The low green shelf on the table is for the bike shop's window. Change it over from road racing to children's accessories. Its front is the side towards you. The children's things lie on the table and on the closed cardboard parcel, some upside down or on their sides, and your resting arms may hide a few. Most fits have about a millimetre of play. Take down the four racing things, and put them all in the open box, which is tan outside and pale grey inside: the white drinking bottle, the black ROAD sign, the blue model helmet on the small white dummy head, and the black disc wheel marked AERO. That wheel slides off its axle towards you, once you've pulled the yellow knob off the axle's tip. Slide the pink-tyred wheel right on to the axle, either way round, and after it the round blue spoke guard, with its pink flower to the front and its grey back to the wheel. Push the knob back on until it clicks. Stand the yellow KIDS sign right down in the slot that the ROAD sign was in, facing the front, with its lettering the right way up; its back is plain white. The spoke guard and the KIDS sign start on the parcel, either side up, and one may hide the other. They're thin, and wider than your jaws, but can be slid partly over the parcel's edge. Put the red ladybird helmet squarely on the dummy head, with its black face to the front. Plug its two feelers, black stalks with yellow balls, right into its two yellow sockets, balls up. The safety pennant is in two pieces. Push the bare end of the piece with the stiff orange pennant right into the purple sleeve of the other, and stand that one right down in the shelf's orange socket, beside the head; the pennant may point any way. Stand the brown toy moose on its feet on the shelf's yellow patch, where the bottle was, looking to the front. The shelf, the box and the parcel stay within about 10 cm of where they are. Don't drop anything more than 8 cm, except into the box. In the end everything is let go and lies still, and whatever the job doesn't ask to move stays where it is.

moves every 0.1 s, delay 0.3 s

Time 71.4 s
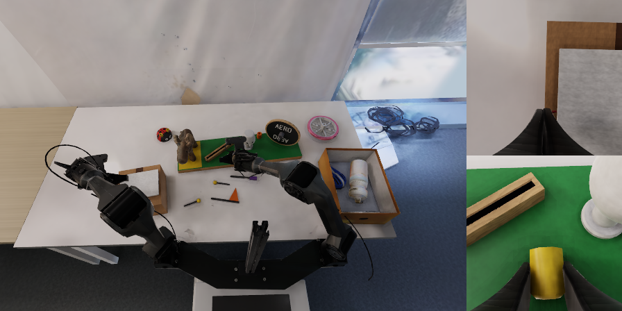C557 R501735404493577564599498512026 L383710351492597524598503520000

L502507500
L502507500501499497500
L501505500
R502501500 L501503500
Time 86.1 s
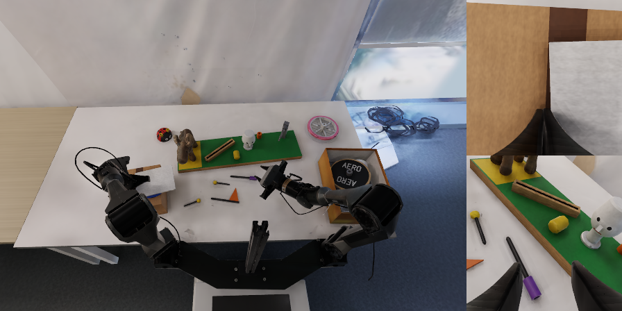C557 R511713368432540562543453577041 L400718354496597524598499522000

R425496494536483491500
R424496493538485492500
R425496493538487493500
R426496493538489495500
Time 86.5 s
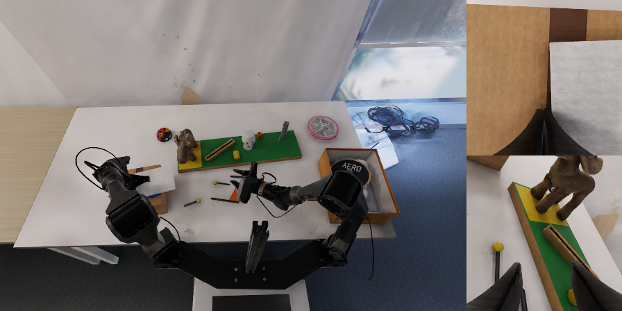C557 R489715364423529556518425564041 L400718354494597525598500521000

R427495494538491496500
R434494496534493498500
R441493498529495500500
R453493503521497501500
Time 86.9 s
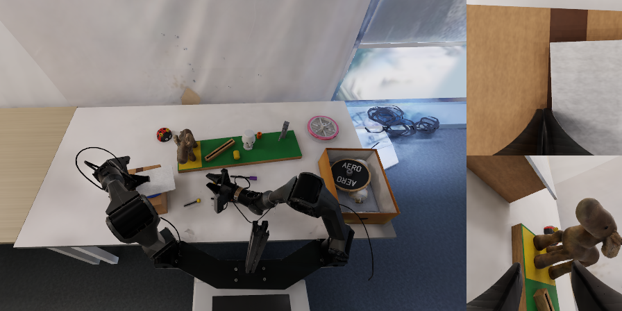C557 R460718360415512550501403525041 L400718354494597525598501521000

R461492507515498501500
R472492511508500502500
R479493512503501501500
R486494510
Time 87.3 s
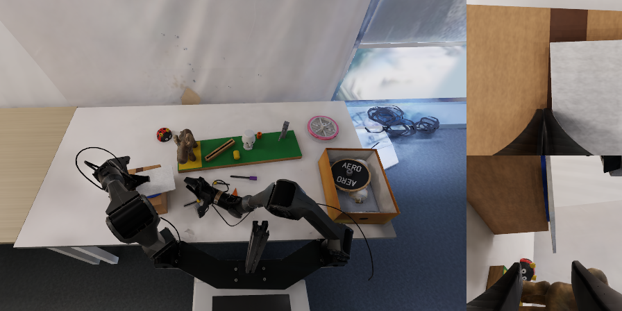C557 R445718360412502547499400503041 L400718354494597525598501521000

R490495509
R494495508
R497494506
R499494506
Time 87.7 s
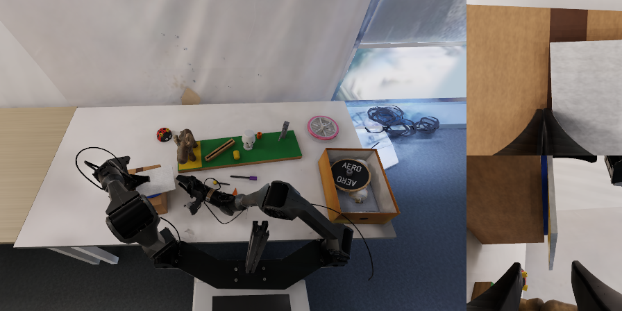C557 R439718362411501546499400500041 L400718354494597525598501521000

R500494506
R500493505
R500494506
R500494505
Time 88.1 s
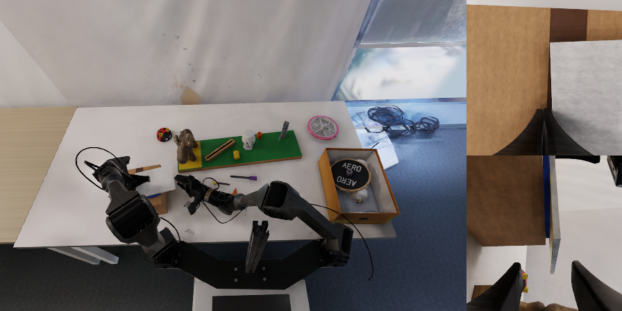C557 R439718362411501547499400500041 L400718354494597525598501521000

R500496503
R500497502
hold
hold
hold
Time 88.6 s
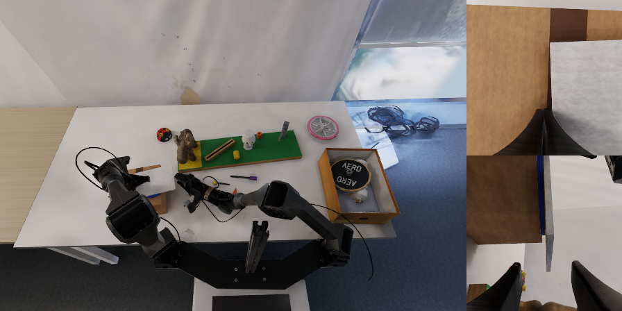C557 R439717363412500547500400500041 L400718354494597525598501521000

R495498507500497501500 L498490500
R491498513500493501500 L496481500
R485499516500493500500 L495477499
R482503514500494499500 L495477499
R482505508499496499500 L495483498
R484506503499497499500 L496487498
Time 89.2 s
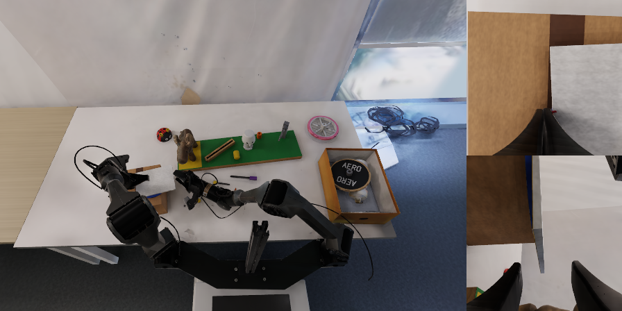C557 R435715368410498544502400499041 L399713354494597525598501520000

R487505501 L497492498
R490505501 L498495498
R494505499 L498496499
R497505498 L498497499
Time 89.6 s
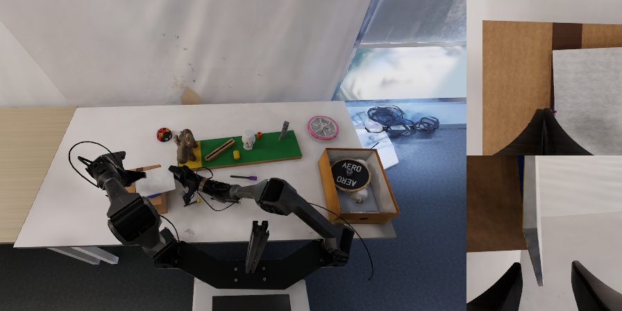C557 R430715371409499542501400500041 L398710354494597525598501520000

R498505497499499499460 L498497499
R499504498499499499460 L498497499
R499504497500499499474 L498497500
R499503497500499500494 L499498500
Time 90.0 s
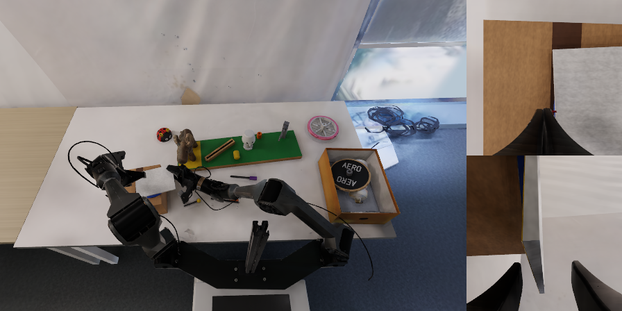C557 R430716371409499542501400500026 L398709354494597525598500520000

R499502498
hold
hold
hold
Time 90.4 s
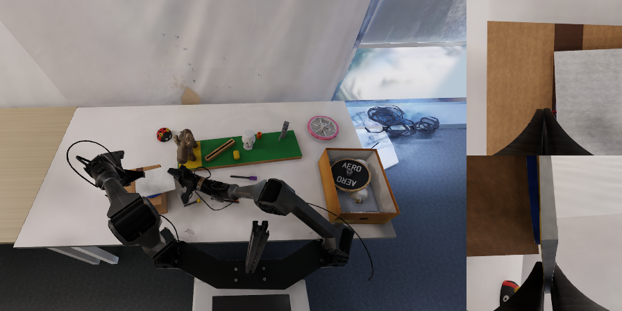C557 R430717371409500541500400500004 L398709354494597525598501521000

hold
hold
hold
hold
L510497504501504498536
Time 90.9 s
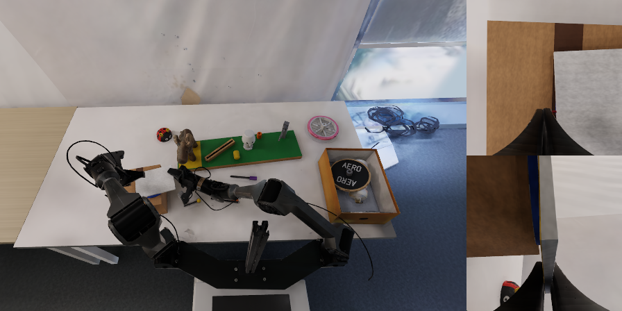C557 R430717371409500541500400500004 L398709354494597525598501521000

L521494509503509496536
R504489501 L540488516507517494525
R509479501 L555483523511523492506
R515480492493503505497 L568479526514529491500
R521484485486505509497 L575477527515532490500
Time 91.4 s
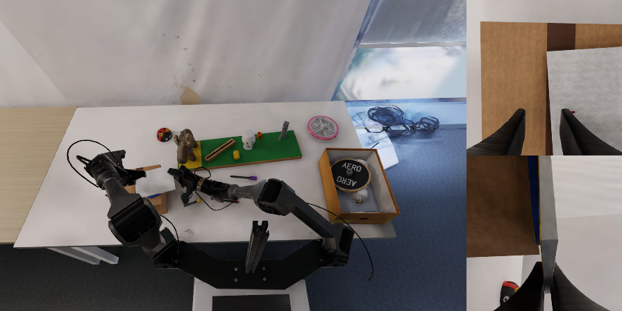C557 R430717371409500541500400500004 L402707355498596527599498514035

R537497486477511512497 L578474526515534490500
R549506488472515513497 L579473524516535490500
R565511501470520508497 L578469521517535491500
R575512511470523503497 L578467518518536492500
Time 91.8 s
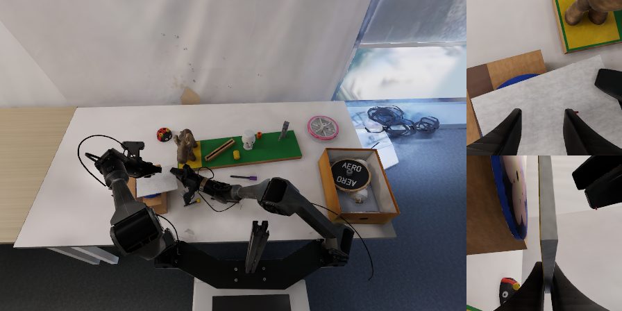C557 R436713367411499545507401512004 L425700364518590539597489480035

R581512520472522493497 L577464513518535493500
R582513523472519485497 L576462509518535493500
R583511523470514480497 L576461503518535493500
R584508520469511478497 L575461498518535494500
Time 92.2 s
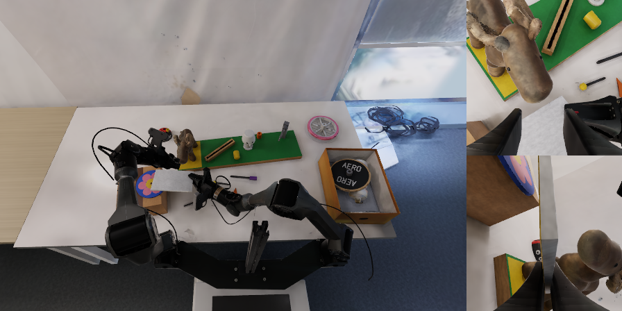C557 R458717368423514563516410540004 L449689371541580543581490442035

R581503518467508482497 L575465492518535494500
R578500517466507486497 L575468488518534495500
R576498518464508491497 L572475483517532495500
R574496518463508494497 L570481480516529495500
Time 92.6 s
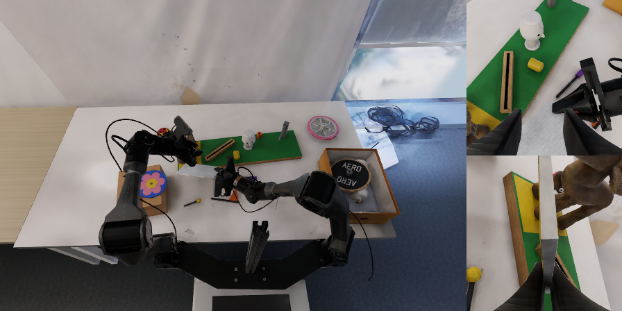C557 R487718377441554560506429570004 L476675371564567537547504412035

R567484506468501499497 L561490484513523495500
R562475493473493503497 L554496487511518495500
R541466477482487506497 L543502493508511496500
R521460469488484508497 L536506497505507497500
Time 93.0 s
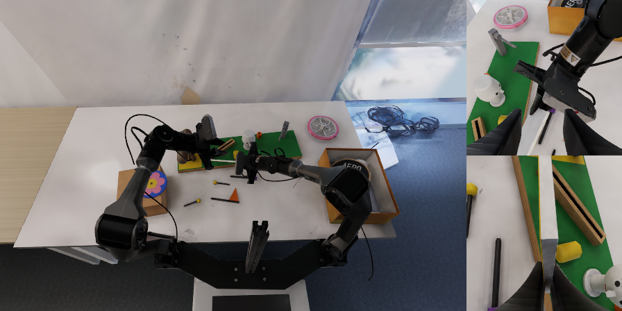C557 R509717384450576543510456589004 L496669365575560526519517403035

R506461469493486508497 L527509501502503498500
R500465472495488508497 L521511503
R500472479497492506497 L516510504
R499477483498493505497 L513509503
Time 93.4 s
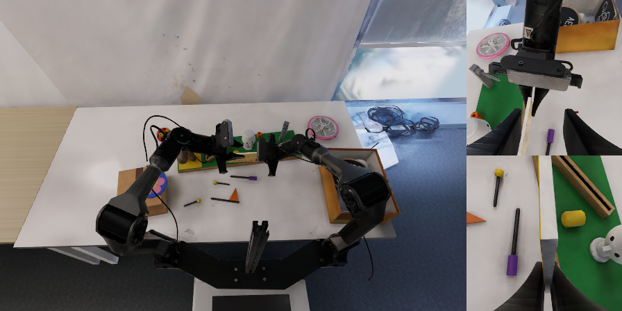C557 R520704377440577522499473596004 L508671363579557522508525404035

R499482486498495504497 L509507502
R499485487499495504497 L506505501
R499489491499497503497 L505504500
R499492493499497503497 L504504500
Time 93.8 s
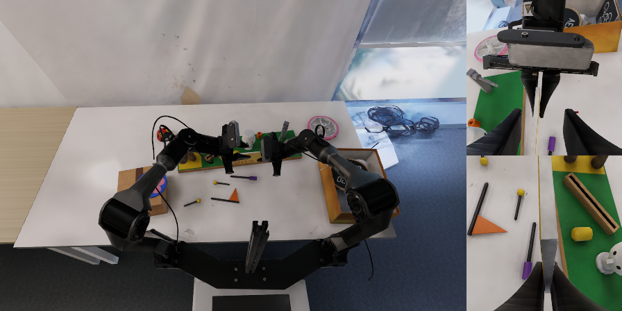C557 R520698373436575517496474596004 L511672364579557522509525404035

R499494495 L504504500
R499494495 L503503500
R499495496 L502502500
R500495496
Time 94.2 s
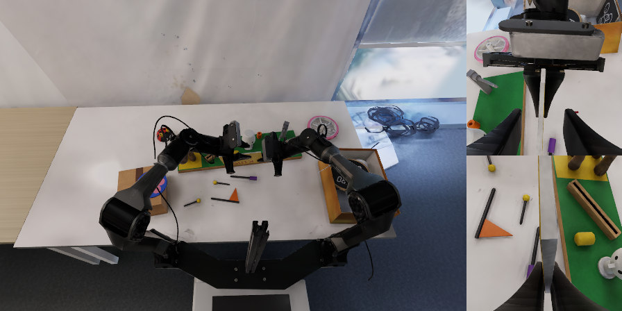C557 R520696372435574516495474597004 L512672364580556522509525403035

R500496497
R500497498
R499498499
hold
